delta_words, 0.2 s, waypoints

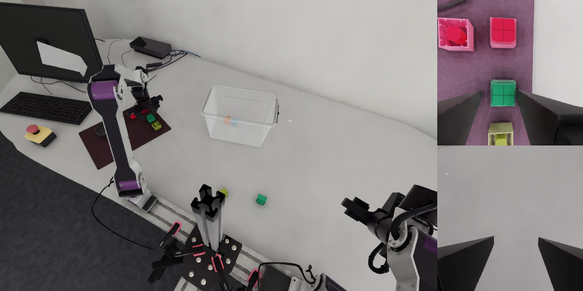R 389 527 143, 37 82 43, 77 -1 -64, 59. L -336 686 656, -11 99 13, 77 1 63, 45. Camera 716, 0 82 58, 100 0 0

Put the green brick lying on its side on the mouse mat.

R right 0 tipaway 0 open 1 L right 58 up 41 near 69 cw 16 open 9
